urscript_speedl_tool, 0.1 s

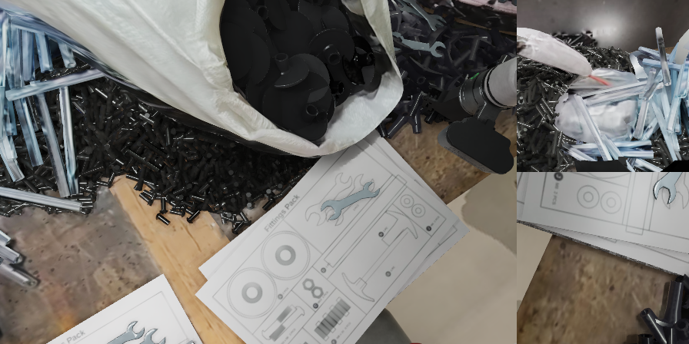R 292 905 361, -13 97 21, -85 -22 47, 16. L -439 748 128, -26 56 79, 95 0 32, 62. Camera 931, 0 96 27, 100 0 0

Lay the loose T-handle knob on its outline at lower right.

speedl(in_tool([0.053, -0.023, -0.102, 0.05, 0.02, 0.12]), a=5) # right
rq_move(255) # right
speedl(in_tool([0.000, 0.000, 0.000, 0.00, 0.00, 0.00]), a=5) # left
rq_move(0) # left
